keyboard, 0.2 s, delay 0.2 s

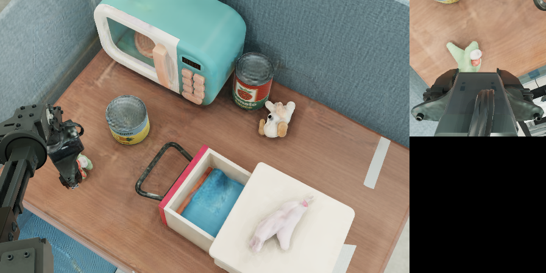R -204 698 290, -1 100 3, 49 3 -87, 50. Camera 765, 0 90 44, 100 0 0

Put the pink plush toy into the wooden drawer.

> d47 r13 s15 q4
